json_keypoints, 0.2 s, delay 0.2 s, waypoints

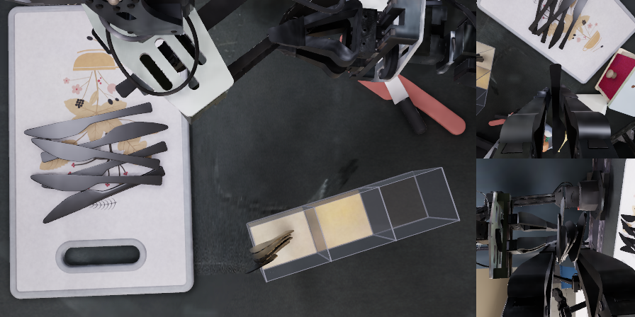R 30 -50 222, 13 99 0, -1 0 -100, 14. L 0 68 229, 0 3 -100, 77 63 2, 10. Camera -116 -2 709, 7 -2 -100, 0 -100 2
{"right": {"points": [14.8, -168.6, 221.6, 30.1, -49.6, 238.8, 29.7, -49.4, 205.0]}, "left": {"points": [0.7, 64.0, 348.5, 11.8, 77.0, 228.8, -11.3, 58.0, 228.3]}}

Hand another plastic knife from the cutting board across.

{"right": {"points": [14.9, -168.4, 222.3, 29.9, -49.3, 231.9, 29.9, -49.3, 211.9]}, "left": {"points": [-1.8, 62.8, 360.1, 7.0, 69.3, 240.0, -11.2, 55.1, 240.2]}}
